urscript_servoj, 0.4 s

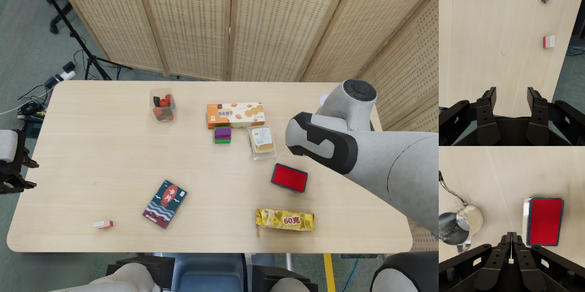R joints 6 5 -9 -140 1 145 55, 480 -281 127, -1 0 -100, -97 25 1, 1. L joints 14 -32 26 -152 17 122 58, 279 495 266, 0 1 -100, -97 -25 0, 45. Camera 161 -7 872, 37 2 -93, 9 -100 1
servoj([0.0979, 0.0952, -0.1647, -2.4515, 0.0260, 2.5348, 0.9556]) # right
rq_move(251) # right
servoj([0.2400, -0.5637, 0.4623, -2.6578, 0.2881, 2.1226, 1.0197]) # left
rq_move(120) # left

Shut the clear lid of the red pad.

servoj([0.0896, 0.1064, -0.1612, -2.4474, 0.0361, 2.5475, 0.9368]) # right
rq_move(254) # right
rq_move(119) # left
